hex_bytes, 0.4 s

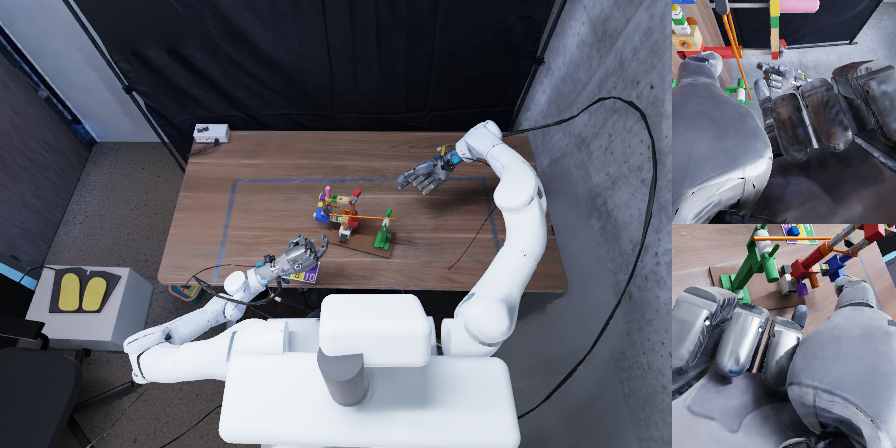R 192 1072 735, -87 18 -46, -16 -98 -8, 38, tips -55 -141 240, -50 -187 240, -25 -147 137, -3 -149 133, 15 -155 126. L -87 1116 560, 27 17 95, 71 -70 -8, 37, tips -74 143 228, -74 190 228, -35 153 129, -16 156 127, 5 164 120. Camera 1321, -2 88 48, 100 2 0

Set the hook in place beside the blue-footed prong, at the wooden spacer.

done
